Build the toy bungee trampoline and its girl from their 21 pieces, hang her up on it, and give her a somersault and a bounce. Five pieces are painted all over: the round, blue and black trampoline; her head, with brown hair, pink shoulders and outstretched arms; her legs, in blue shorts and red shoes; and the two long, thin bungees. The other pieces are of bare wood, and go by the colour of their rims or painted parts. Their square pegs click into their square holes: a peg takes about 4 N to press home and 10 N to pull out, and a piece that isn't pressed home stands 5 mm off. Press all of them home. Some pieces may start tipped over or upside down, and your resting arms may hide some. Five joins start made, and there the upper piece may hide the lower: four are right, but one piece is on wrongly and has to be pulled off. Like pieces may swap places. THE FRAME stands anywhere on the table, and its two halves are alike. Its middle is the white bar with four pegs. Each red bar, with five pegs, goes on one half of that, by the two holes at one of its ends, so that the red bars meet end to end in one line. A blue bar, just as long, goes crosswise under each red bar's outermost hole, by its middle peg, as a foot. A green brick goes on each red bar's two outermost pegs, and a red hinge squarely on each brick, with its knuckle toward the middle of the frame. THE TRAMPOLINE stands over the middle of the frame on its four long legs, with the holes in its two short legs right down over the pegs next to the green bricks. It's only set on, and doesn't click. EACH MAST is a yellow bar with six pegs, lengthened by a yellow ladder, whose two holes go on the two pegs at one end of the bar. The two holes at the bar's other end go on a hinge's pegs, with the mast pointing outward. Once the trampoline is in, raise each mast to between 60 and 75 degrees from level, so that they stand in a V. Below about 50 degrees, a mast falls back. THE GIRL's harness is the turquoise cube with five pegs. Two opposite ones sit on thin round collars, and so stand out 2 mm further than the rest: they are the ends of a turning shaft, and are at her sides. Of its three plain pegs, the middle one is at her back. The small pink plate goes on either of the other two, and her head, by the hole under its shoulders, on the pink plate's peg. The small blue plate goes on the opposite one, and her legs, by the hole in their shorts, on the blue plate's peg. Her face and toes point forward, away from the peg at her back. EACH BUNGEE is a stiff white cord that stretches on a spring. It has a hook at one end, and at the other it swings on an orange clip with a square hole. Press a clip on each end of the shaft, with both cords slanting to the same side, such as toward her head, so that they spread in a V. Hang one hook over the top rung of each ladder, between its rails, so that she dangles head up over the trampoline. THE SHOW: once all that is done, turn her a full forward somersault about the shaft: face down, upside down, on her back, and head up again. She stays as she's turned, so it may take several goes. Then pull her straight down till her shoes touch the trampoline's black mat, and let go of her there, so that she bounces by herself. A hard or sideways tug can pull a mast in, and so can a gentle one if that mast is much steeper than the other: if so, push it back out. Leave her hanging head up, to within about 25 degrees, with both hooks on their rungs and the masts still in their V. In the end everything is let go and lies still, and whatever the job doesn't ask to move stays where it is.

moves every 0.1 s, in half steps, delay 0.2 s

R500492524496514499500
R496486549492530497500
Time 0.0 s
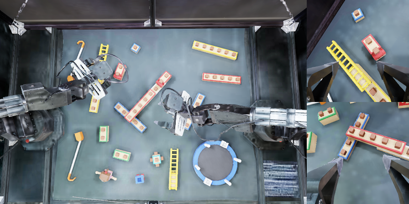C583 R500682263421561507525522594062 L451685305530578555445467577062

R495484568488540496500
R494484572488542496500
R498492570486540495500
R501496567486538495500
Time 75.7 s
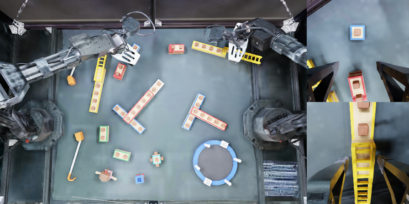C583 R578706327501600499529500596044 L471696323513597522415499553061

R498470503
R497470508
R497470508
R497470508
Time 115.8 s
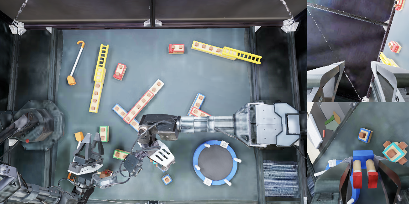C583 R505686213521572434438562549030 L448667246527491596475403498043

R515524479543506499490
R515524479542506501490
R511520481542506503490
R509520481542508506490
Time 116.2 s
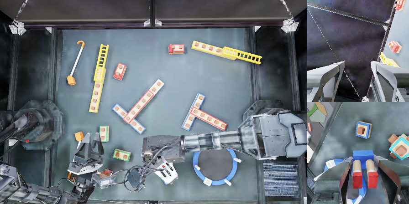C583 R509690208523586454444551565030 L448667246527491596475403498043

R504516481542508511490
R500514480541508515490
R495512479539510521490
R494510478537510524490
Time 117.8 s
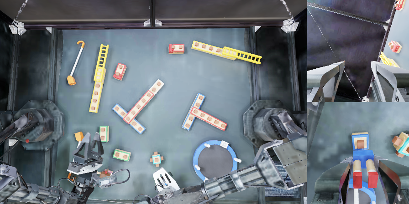C583 R511697199500600499450501587030 L448667246527491596474403498043

R493512503
R494512501
R496514502
R496514502
R494512501
R494512501
R496514502
R496514502
R494512501
R494512501
R496514502
R496514502
R494512501
R494512501
R496514502
R496514502
R494512501
R494512501
R496514502
R496514502
R494512501
R493516503
R492520504504500501490
R492520504
R493520503
R494520501
R496520502
R496520502
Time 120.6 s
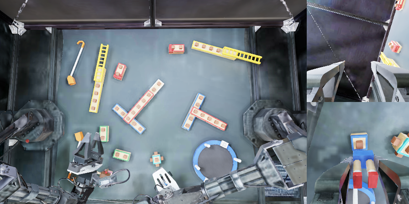C583 R510697199500600500450500587030 L448667246527491596474403498043

R497512500
R497510500
R497510500
R497508500
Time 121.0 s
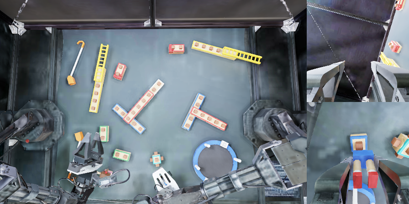C583 R510698199500600500450500587030 L448667246527491596474403498043

R497506500
R497506500
R497504500
hold
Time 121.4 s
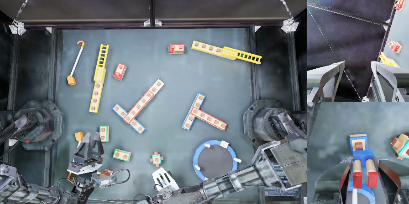C583 R510699199500600501450499587030 L448667246527491596474403498043

hold
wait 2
R496500495
R494504488500496500490
R493506485499494502490
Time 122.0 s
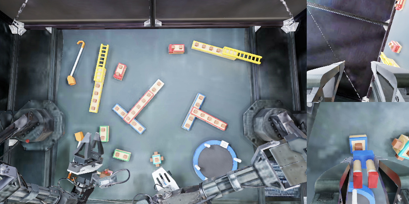C583 R510700199500600501450499587030 L448667246527491596474403498043

R495506486499492502490
R496506492
R498508496
R498506499
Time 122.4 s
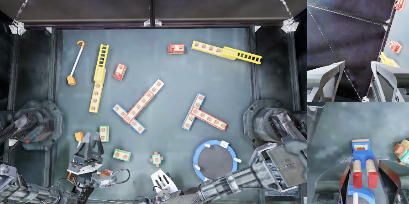C583 R509701197500600501448499586030 L448667246527491596474403498043

R500508500
R502508501
R502508501
R503508502
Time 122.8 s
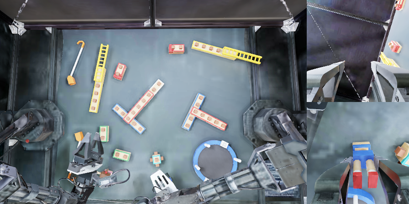C583 R509702197499600501448499585030 L448667246527491596474403498043

R505510504
R505510504501498498490
R500500500500500500490
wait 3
R500504500501498498490
R498508499501496496490
R498508506502496497490
R499504512503498500490
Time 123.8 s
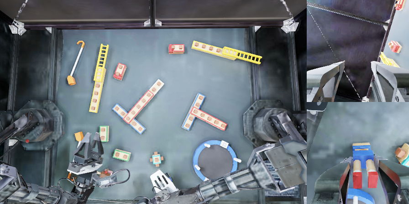C583 R508703197499600501448499585030 L448667246527491596474403498043

R499504519504500501490
R500504520
R504504515504500498490
R508504513502500497490
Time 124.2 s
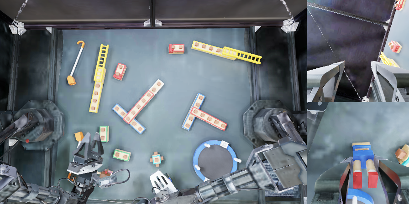C583 R508703197499600501446498584030 L448667246527491596474403498043

R513504507501500496490
R513504502499500494490
R514502498
R511500498
R511500495497500498490
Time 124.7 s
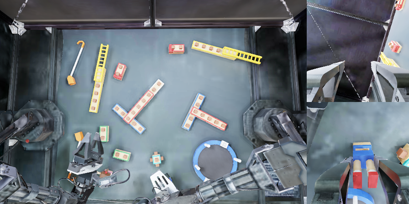C583 R509703197500600502446499584030 L448667246527491596474403498043

R511500491
R503500492
R495500496499500502490
R493502500
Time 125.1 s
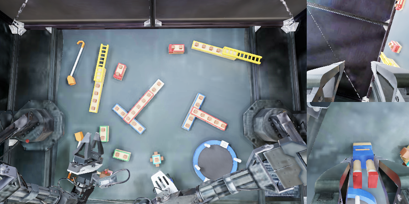C583 R510703196501600500447500585030 L448667246527491596474403498043

R489502505500500503490
R486500509502500504490
R485502514
R487502515503502502490
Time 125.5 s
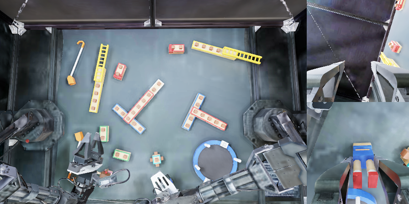C583 R509704195501600500446500584030 L448667246527491596474403498043

R490502517
R489502522504502501490
R497500518501502498490
R504500515
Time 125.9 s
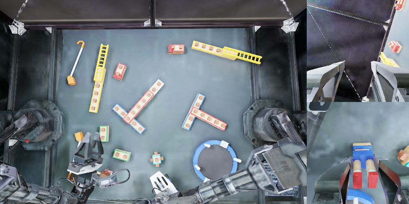C583 R509704196499600502446498584030 L448667246527491596474403498043

R509498514501502496490
R513498509
R512496504498502496490
R514496498
R513494499497502498490
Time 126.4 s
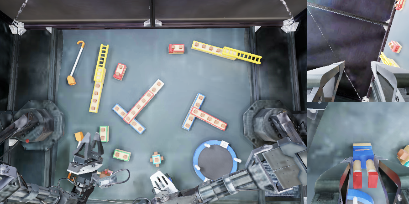C583 R509704197500600502446498584030 L448667246527491596474403498043

R512494497
R510492490496500499490
R503492492
R496494495498500503490
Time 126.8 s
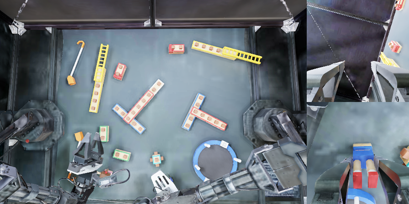C583 R510704196501600501447500585030 L448667246527491596474403498043

R490496500
R490496500
R489496505502500504490
R487498511
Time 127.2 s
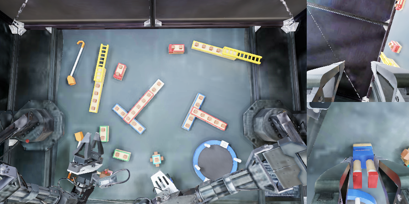C583 R510704196501600500447500585030 L448667246527491596474403498043

R486498512503500502490
R486496512
R496500509
R504502505500502497490
